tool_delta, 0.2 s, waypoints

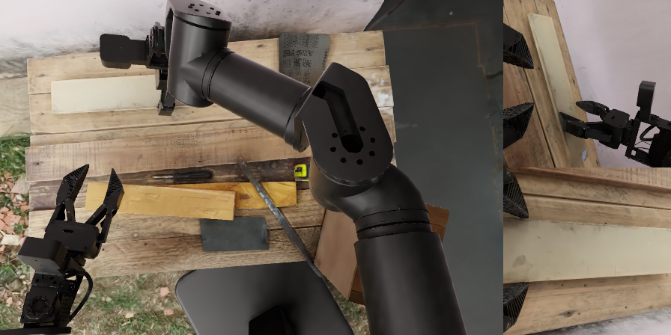R -218 738 237, -42 91 -3, -6 0 100, 78. L -298 628 44, 8 43 90, 97 16 -17, 44. Camera 758, 0 100 8, 100 0 0

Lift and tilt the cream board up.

R496496511501500500459 L500500500500500500501
